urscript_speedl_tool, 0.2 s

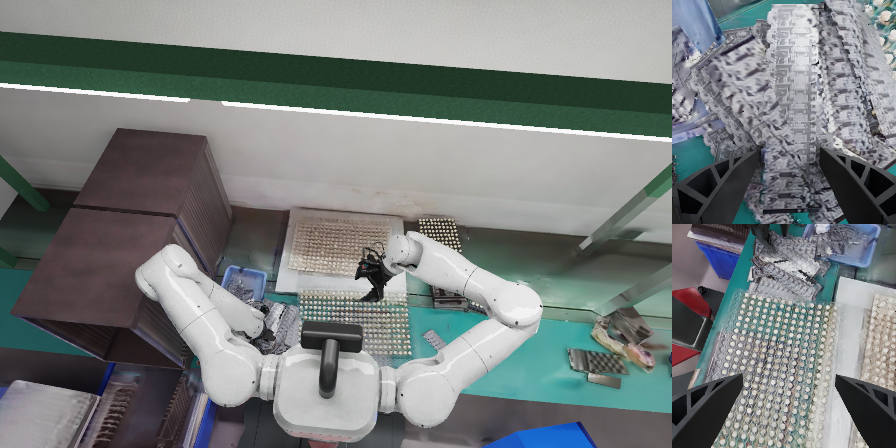R 119 1157 504, -46 88 -8, -17 -1 98, 73. L -232 1368 423, 2 98 21, 89 8 -45, 58. Camera 1457, 2 84 54, 100 -3 0

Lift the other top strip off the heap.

speedl(in_tool([0.000, 0.000, 0.000, 0.00, 0.00, 0.00]), a=5) # right
rq_move(45) # right
speedl(in_tool([-0.001, 0.002, 0.007, 0.00, 0.00, 0.00]), a=5) # left
rq_move(94) # left
